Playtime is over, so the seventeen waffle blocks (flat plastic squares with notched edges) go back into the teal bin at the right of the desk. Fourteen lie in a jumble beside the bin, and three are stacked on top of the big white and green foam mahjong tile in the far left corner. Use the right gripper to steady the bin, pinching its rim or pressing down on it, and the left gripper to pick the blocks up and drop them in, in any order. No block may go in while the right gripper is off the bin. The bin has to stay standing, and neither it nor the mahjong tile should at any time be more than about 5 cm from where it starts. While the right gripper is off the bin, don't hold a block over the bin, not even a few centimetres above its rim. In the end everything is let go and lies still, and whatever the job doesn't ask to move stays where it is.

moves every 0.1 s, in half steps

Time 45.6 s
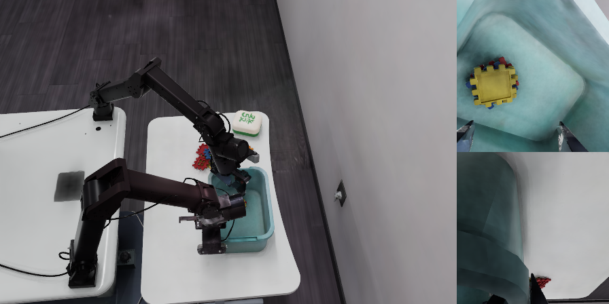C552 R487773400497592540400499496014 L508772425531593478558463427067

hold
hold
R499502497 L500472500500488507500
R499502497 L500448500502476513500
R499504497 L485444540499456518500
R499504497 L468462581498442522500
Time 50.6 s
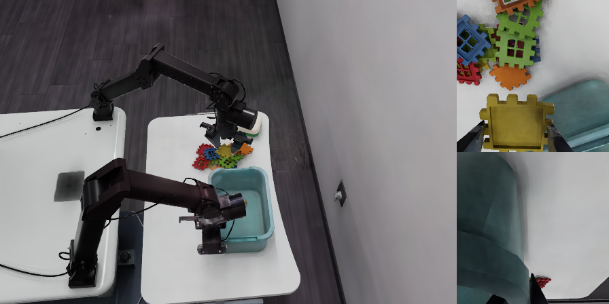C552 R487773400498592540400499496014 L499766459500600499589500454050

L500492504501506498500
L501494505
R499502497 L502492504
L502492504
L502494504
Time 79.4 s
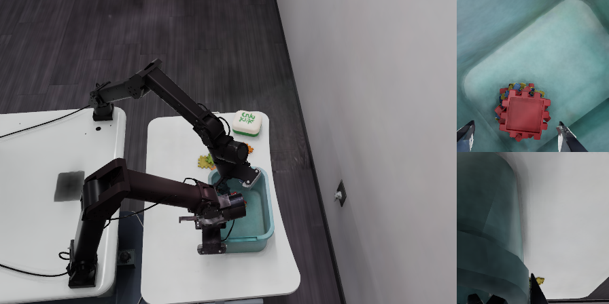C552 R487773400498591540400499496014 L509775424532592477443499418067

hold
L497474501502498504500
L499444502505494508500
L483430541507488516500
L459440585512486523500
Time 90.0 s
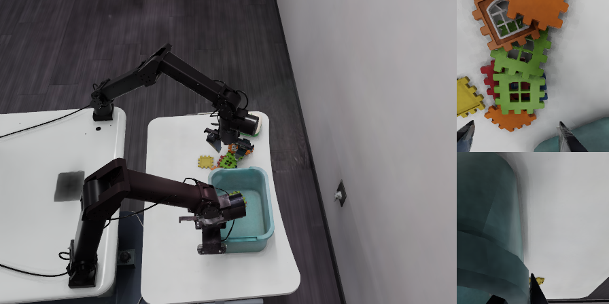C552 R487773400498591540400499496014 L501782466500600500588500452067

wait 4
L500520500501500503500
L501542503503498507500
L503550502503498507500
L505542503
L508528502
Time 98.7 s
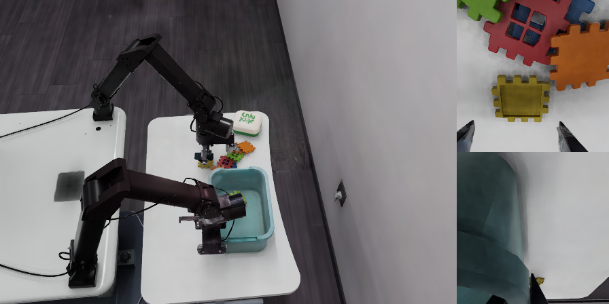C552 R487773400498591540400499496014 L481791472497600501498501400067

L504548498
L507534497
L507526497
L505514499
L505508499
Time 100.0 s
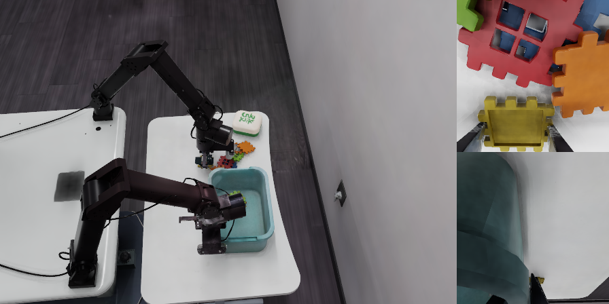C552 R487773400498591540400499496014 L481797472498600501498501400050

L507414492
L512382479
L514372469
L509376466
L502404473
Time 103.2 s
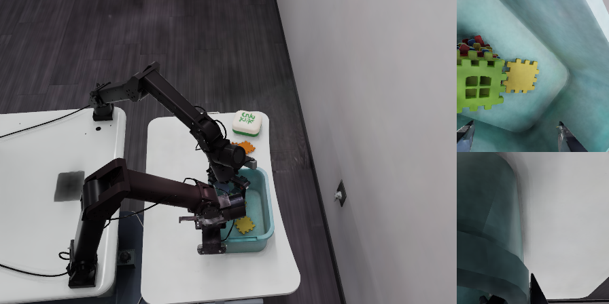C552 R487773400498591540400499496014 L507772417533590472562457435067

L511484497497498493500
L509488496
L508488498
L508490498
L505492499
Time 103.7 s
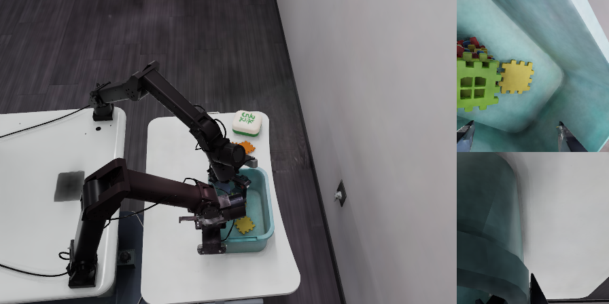C552 R487773400498591540400499496014 L508770417535589472562455436067

L503496499
hold
hold
hold
L497474505502492504500
L497448510502482508500
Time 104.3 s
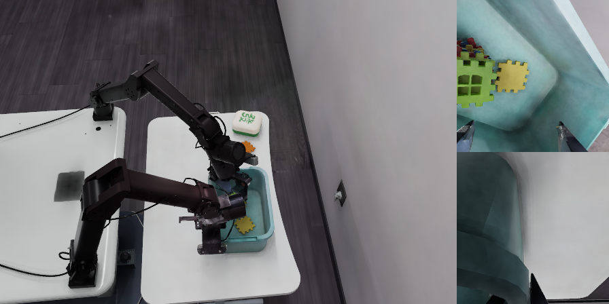C552 R487773400498591540400499496014 L509765416537588472563454438067

L472452555504468516500
L446480603508458526500
L438498631509450528500
L444502637506448522500
L442522636505448524500
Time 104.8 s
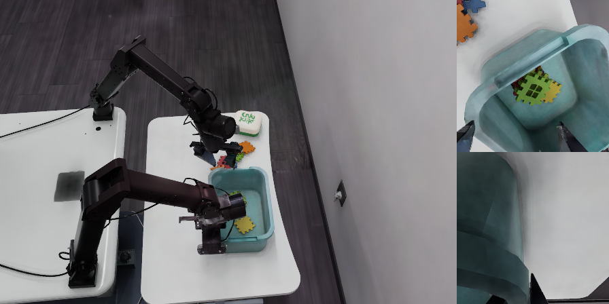C552 R487773400498591540400499496014 L496760441529595488587469462067

L444530629505450524500
L465570593505450524500
L484610562506450522500
L494620529504458521500
L502604513503466518500
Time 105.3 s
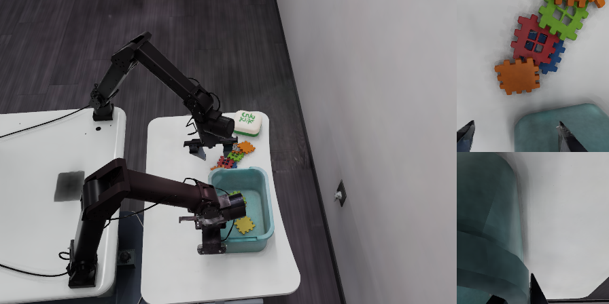C552 R487773400498591540400499496014 L491777458515599499599485496067

L505566503503476511500
L501546503502484508500
L498524503501492505500
L495516504501496505500
L494512506
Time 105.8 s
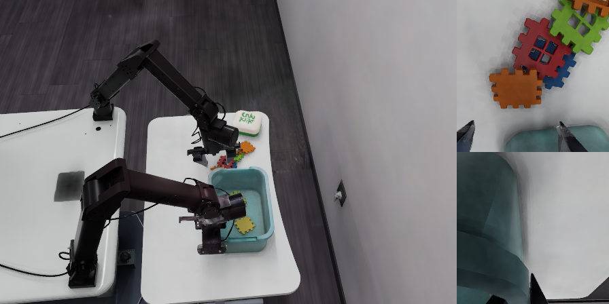C552 R487773400498591540400499496014 L492784458513599501599487505067

L491512507
L491512507
L491512507
L492510505
L495506501
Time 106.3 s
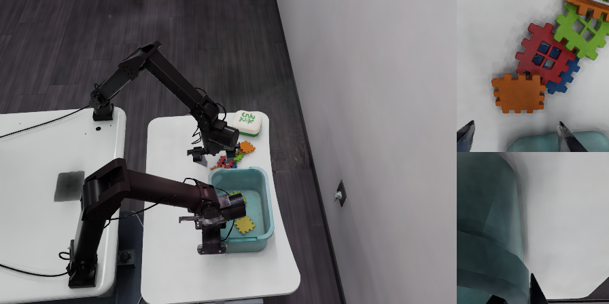C552 R487773400498591540400499496014 L491785459511599502599489505067

L496504500
hold
hold
L500520500
L503540499501500503500
L505548499
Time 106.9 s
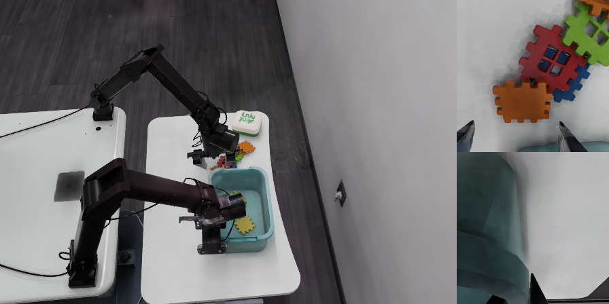C552 R487773400498591540400499496014 L491790459509600502599491505067

L510542499499500502500
L511530497
L508522498
L507512497
L507508497
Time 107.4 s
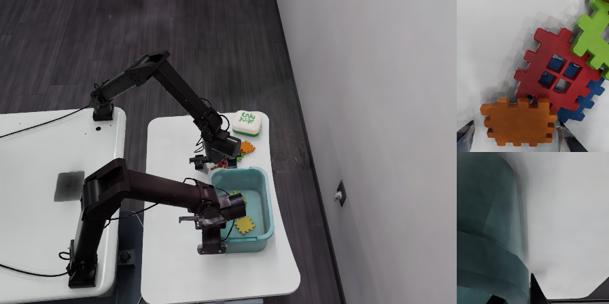C552 R487773400498591540400499496014 L492796458508600502599492506067

L503504499499500502479
L503502499499500502479
L503498499500500500488
L500500500
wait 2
L500466500500502500506
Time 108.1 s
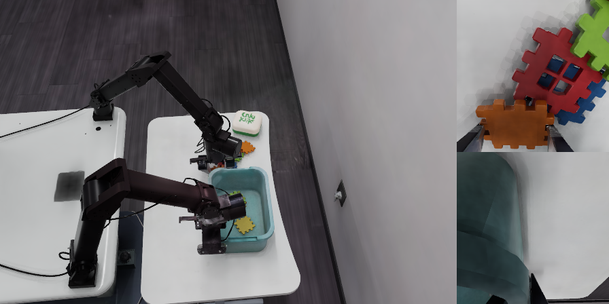C552 R487773400498591540400499496014 L492796458507600502600493506050

L498434499
L500382496500514504500
L503350490499526509500
L497368493501534514500
L490400497503536518500
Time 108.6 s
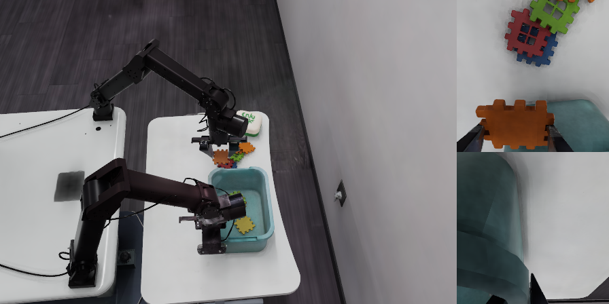C552 R487773400498591540400499496014 L495769456504600500600496491050

L487454502504524516500
L483492506503510511500
L490504506501502505500
hold
L500496500
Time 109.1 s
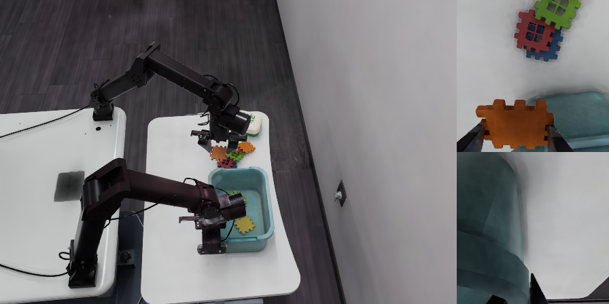C552 R487773400498591540400499496014 L493766456498600502599502484050

L500496500
hold
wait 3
L509484473495502492500
L518470446488504486500
L530466399480508472500
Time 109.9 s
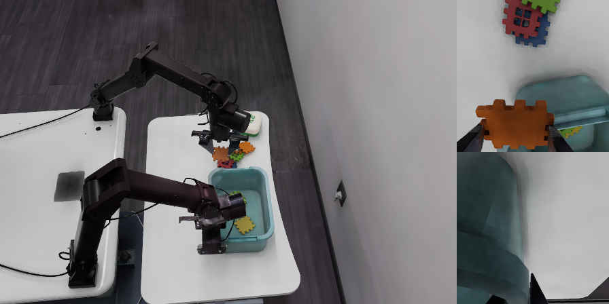C552 R487773400498591540400499496014 L496761450505600496598494482050

L541472369473508463500
L552490350469508458500
L557506350469506458500
L549540387476504470500
L542560422484502476500
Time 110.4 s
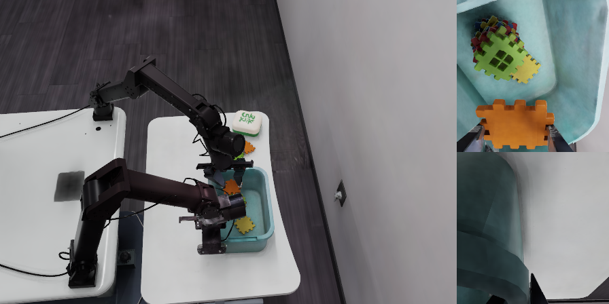C552 R487773400498591540400499496014 L504764420530592475591465478050

L530554462490500485518
L524538484492500486518
L517514491494500490511
L513496494495498492500
L510486494497498493500
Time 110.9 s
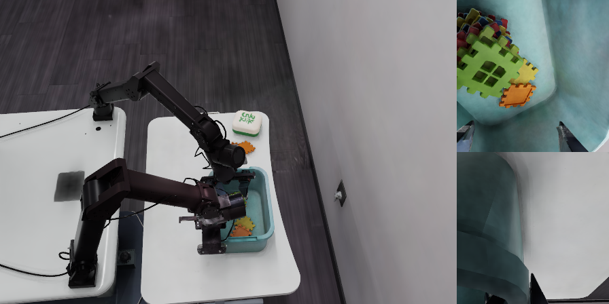C552 R487773400498591540400499496014 L507772417534590472589460479067

L509488496
L507490497
L507490497
L507492497
L504494498
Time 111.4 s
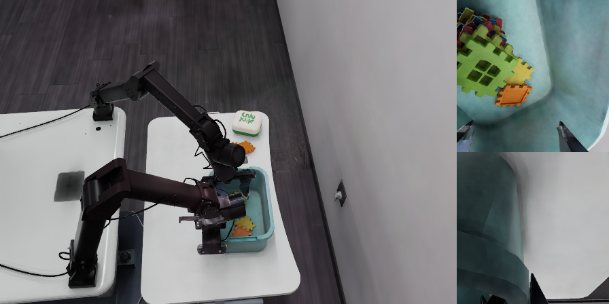C552 R487773400498591540400499496014 L508771417535589472589458480067

L501496498
hold
hold
L500472504503506502500
L500442512509510505500
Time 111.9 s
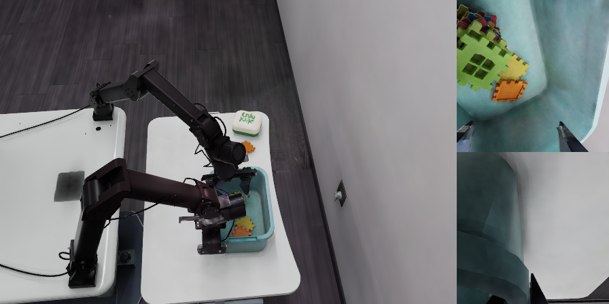C552 R487773400498591540400499496014 L509765416537589471588457479067

L505446566512518507500
L502478622518524513500
L510500655523526516500
L515502658524528514500
L506512650523532516500
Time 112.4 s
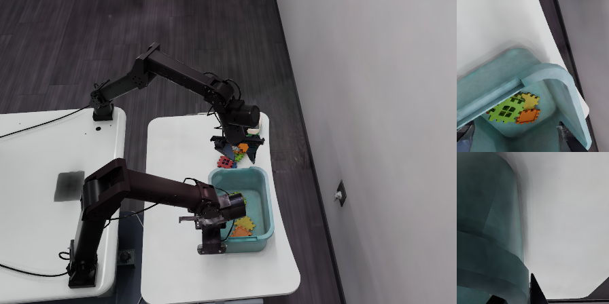C552 R487773400498591540400499496014 L513759446525595480586468460067

L502514645520534517500
L507508648521532512500
L509508650521532508500
L505550629524532519500
L503586609525532529500
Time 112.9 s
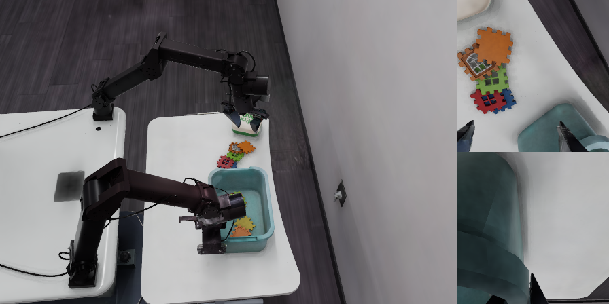C552 R487773400498591540400499496014 L518763480514599491577483439067

L492614560522528529500
L480614525518524525500
L490574501510516511500
L497550498506510506500
L498528503504506505500
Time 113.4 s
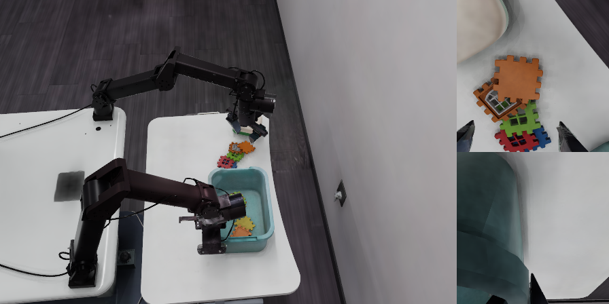C552 R487773400498591540400499496014 L517781485502600500570499428067

L495518504502504504500
L492510502
L493508503
L496502502
L496502502
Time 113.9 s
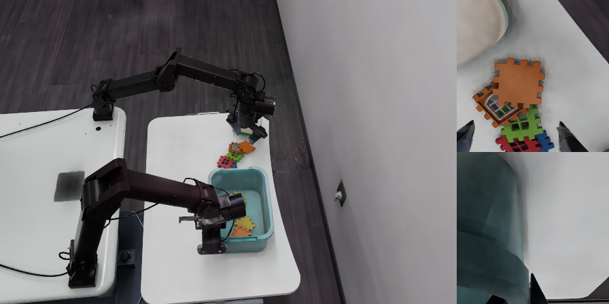C552 R487773400498591540400499496014 L516783485501600500569500427067

L496502502
L496502502
L496502502
hold
hold
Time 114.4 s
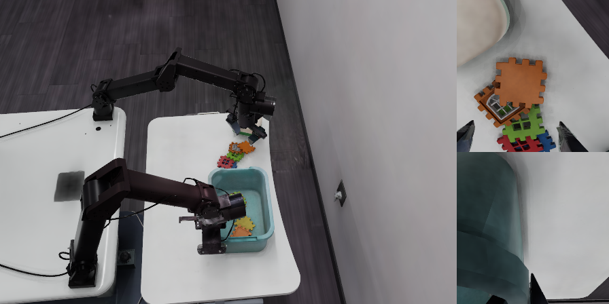C552 R487773400498591540400499496014 L516783485500600501569501427067

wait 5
L502520501516510484500
L501544503534518467500
L516548496529518464500
L529542494515512471500
L526530504505504484500
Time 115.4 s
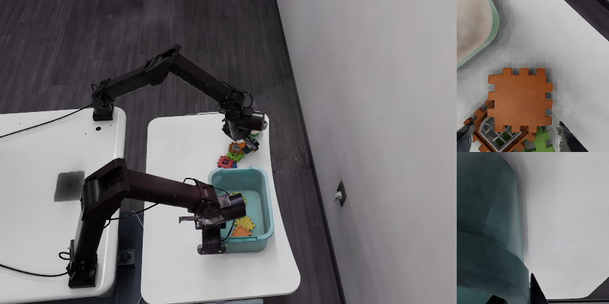C552 R487773400498591540400499496014 L515793485516597516561503421067

L518520509502500492500
L511514504
L503516502
L501514498502500501478
L501512498502500501478
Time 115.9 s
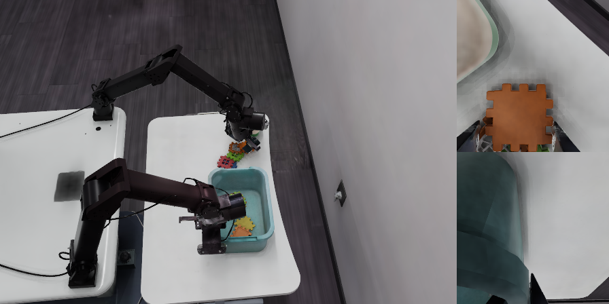C552 R487773400498591540400499496014 L517794487519597517561502421053

L500510500502500501488
L500508500
L500508500
L498508499
L497506498
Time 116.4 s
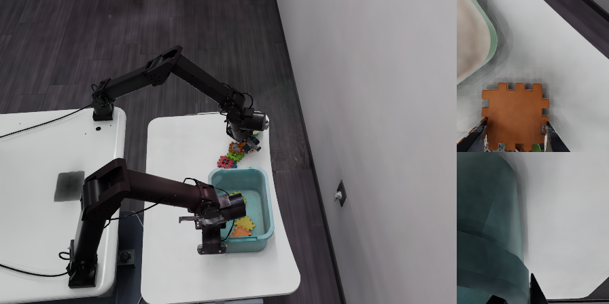C552 R487773400498591540400499496014 L517794487519597517561502421046

L495492481
L491480464
L480440448
L476404446
L475376460
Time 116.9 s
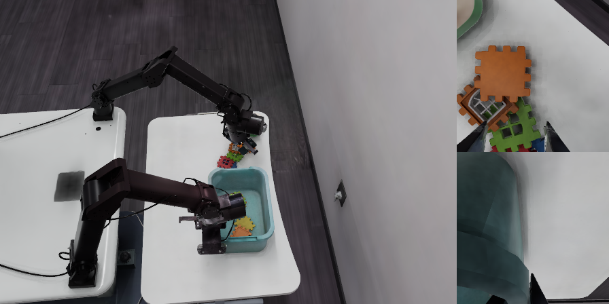C552 R487773400498591540400499496014 L513784477517597517559504420046

L477366472
L479396488
L482424494
L488458500
L496476502
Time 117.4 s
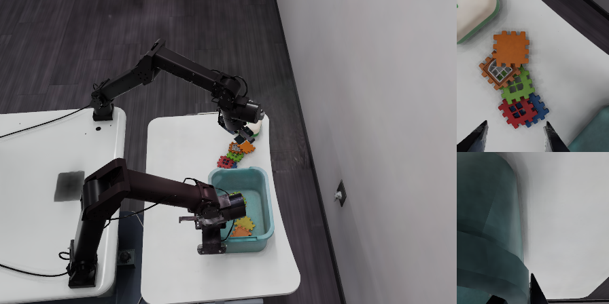C552 R487773400498591540400499496014 L510767474517597517560504420046

L501484503
L503486502
L503488502
L503488502
L502488501
L502492501
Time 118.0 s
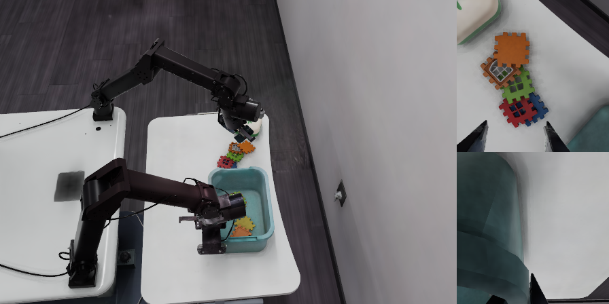C552 R487773400498591540400499496014 L510766474518597517561503420046

L502496501
hold
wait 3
L501520510504502493505
L504540521510502487505
L515570534517504475513
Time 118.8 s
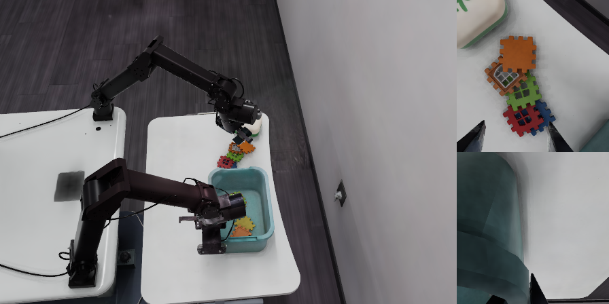C552 R487773400498591540400499496014 L509771477522595522561505421052

L523588544522504467510
L531576537519504467511
L536552526516504470506
L531530514511504478505
L523522509508504486500
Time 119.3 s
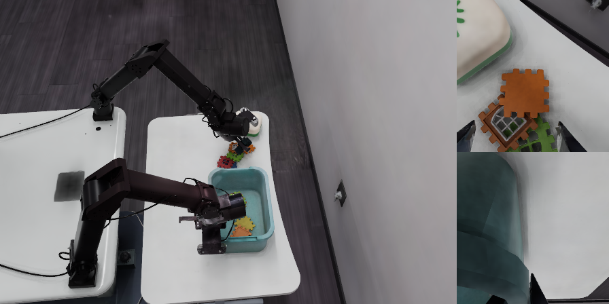C552 R487773400498591540400499496014 L513785484540586533560503420066

L513516505504502493500
L503512502
L500508500
L500508500
L500508500
L500508500
L500508500
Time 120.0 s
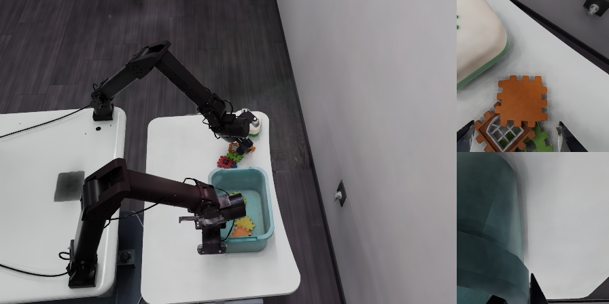C552 R487773400498591540400499496014 L514786485542584534560503420066

L500504500
hold
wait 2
L508520507
L516536512
L520542514
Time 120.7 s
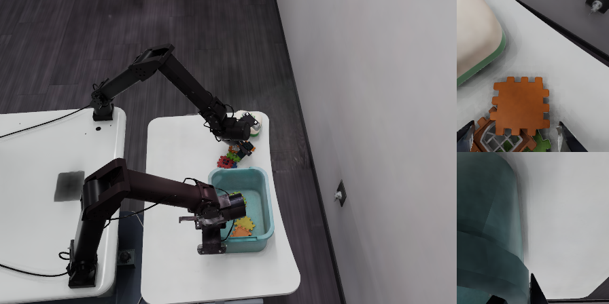C552 R487773400498591540400499496014 L515792486541584535559504419066

L522534513497500498500
L519522507
L515518502
L511510497
L508506498
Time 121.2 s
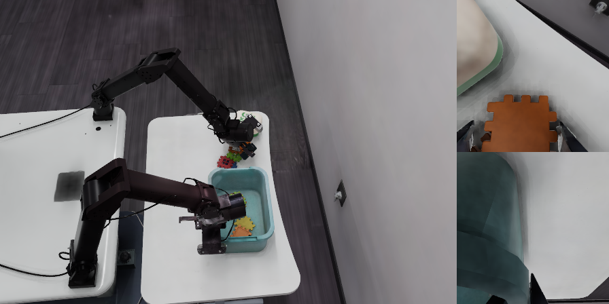C552 R487773400498591540400499496014 L518797489542584535560504420066

L505500496496502500479
L505500496496502500479
L502500497496500500488
L502500497497500501495
L502500497498500499495
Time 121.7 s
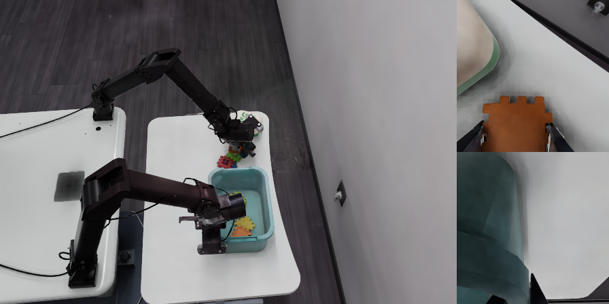C552 R487773400498591540400499496014 L519797488542584533559502419050

L501500498498500499495
L493480484498500499505
L485460470
L460424450
L440398441
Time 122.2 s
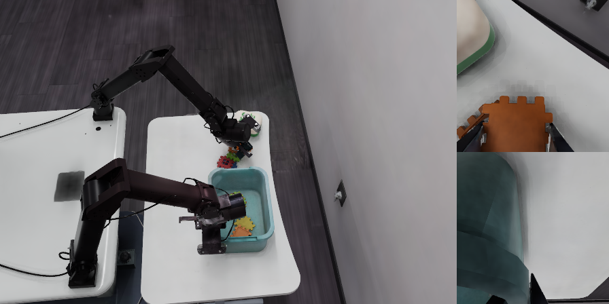C552 R487773400498591540400499496014 L514788481542585531558501418050

L432384446
L433382456
L449406476504496500500
L463424487504496500500
L481460500504496500500
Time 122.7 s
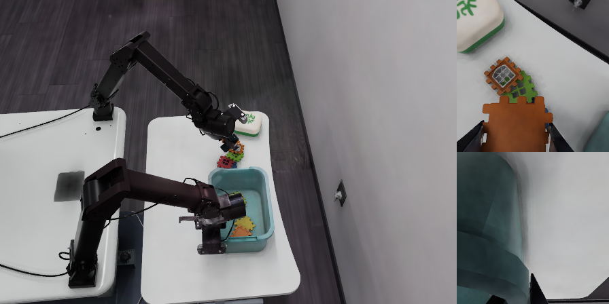C552 R487773400498591540400499496014 L503766471543585531558501418050

L491482507
L499492506
L500492504
L500492504
L500492504
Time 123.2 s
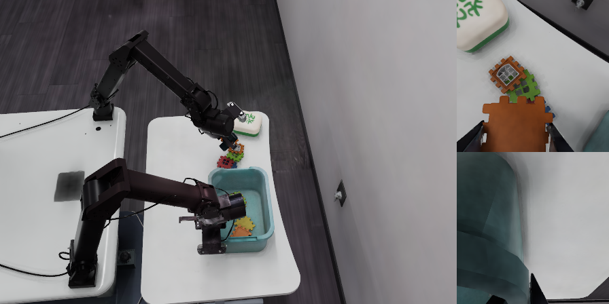C552 R487773400498591540400499496014 L502766472542585532558502419050

L501494503
L502494501
L500496500
hold
hold
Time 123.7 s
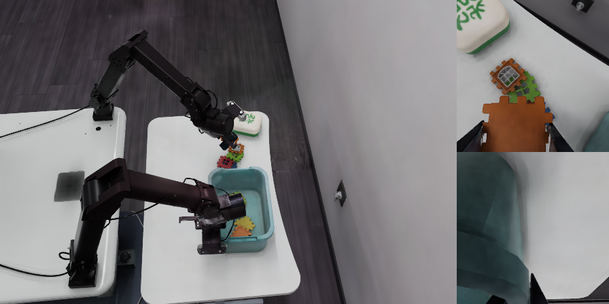C552 R487773400498591540400499496014 L502765472543584533559502419050

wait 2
L502484473487494502500
L504466446476486502500
L506458396456476504500
L500464367443470510500
L498484347437468511500
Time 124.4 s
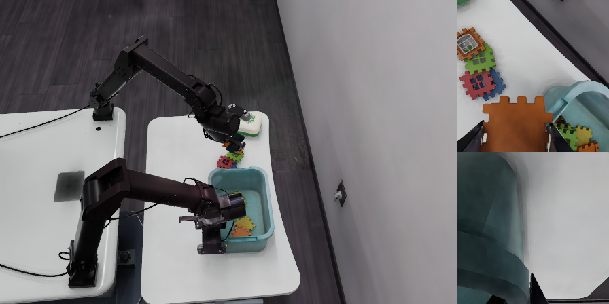C552 R487773400498591540400499496014 L506754451540590514570479432050

L497500345436466510500
L500526344435464512500
L504536344433464511500
L508564389443468510500
L511582427451474508500
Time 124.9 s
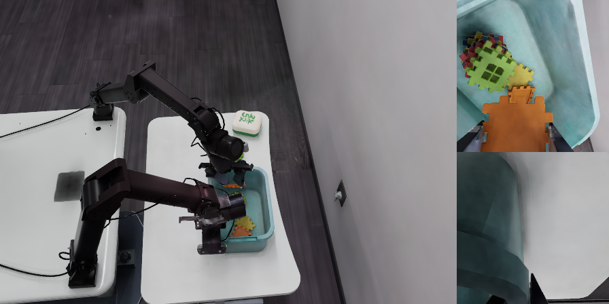C552 R487773400498591540400499496014 L506764420535592482586461467050

L514564462465482505517
L517528475472488500517
L514498485481494496511
L505492487488500497500
L502492489493502500500
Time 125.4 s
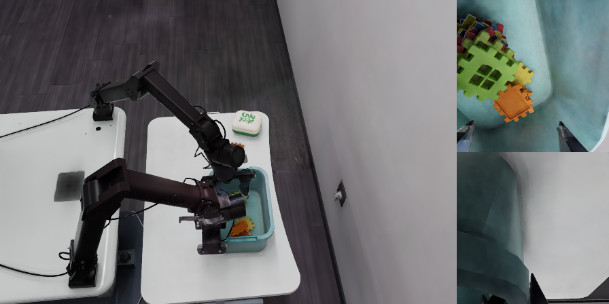C552 R487773400498591540400499496014 L508771418536589474588458479067

L501492491493502500500
L501494491
L500496493
L501496494
L502496497
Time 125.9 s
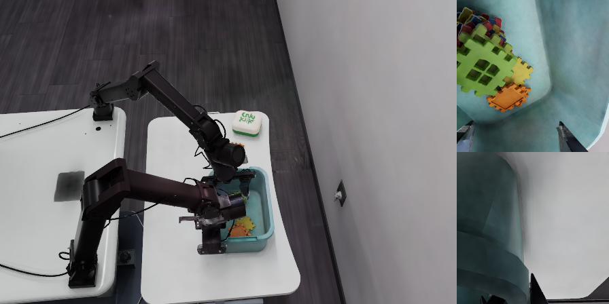C552 R487773400498591540400499496014 L508771417536589472589458480067

hold
L501472503502500504500
L502444508505498508500
L497452559509496512500
L490480610515496518500
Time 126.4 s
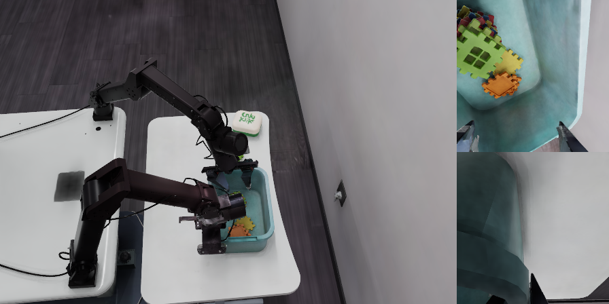C552 R487773400498591540400499496014 L509761421533590473590461481067

L494500643518494525500
L501504647520496526500
L493524645519498530500
L487532639519500530500
L489546636519500527500
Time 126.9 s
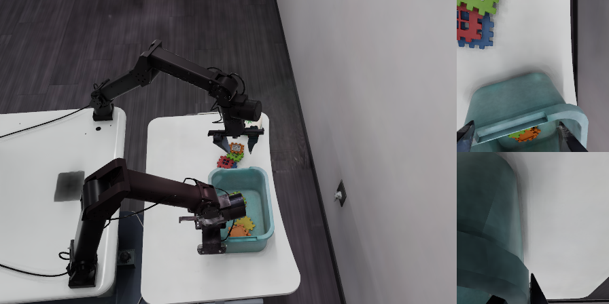C552 R487773400498591540400499496014 L510762453518597485596479484067

L489560631517500526500
L489576624517500526500
L492588619517500526500
L490590592515500525500
L486580566513500522500
